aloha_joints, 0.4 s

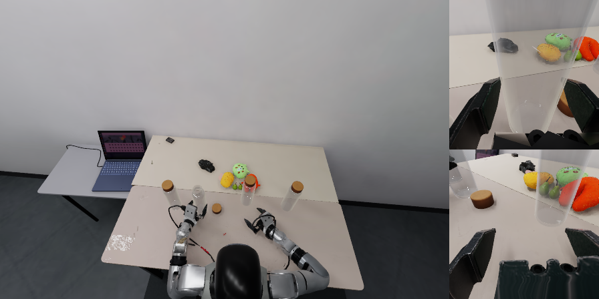R joints -16 -64 45 -14 51 -4 1, 307 -81 50, 69 66 -31, 69 -73 -1, 81. L joints 0 23 7 -19 -21 22 -17, 336 179 82, 94 -29 -15, -29 -96 0, 63. Camera -86 37 1017, 64 3 -77, 6 -100 0
[0.001, 0.403, 0.121, -0.328, -0.367, 0.392, -0.305, 0.77, -0.274, -1.114, 0.786, -0.244, 0.884, -0.074, 0.025, 0.99]

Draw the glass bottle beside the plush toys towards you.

[0.001, 0.403, 0.121, -0.328, -0.367, 0.392, -0.305, 0.27, -0.276, -1.141, 0.742, -0.190, 0.937, -0.097, 0.061, 1.00]
